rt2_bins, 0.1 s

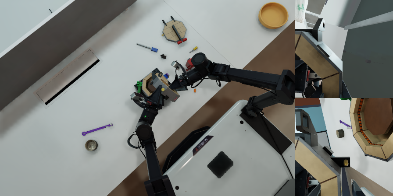R 337 -42 185, 28 88 -37, -20 -33 -92, 36. L 355 9 286, 37 -89 25, 19 34 92, 19. Camera 204 200 1200, 17 -13 -98, -69 -73 -2

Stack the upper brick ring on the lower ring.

0 128 128 128 128 128 128 234 128 128 128 128 128 128 236
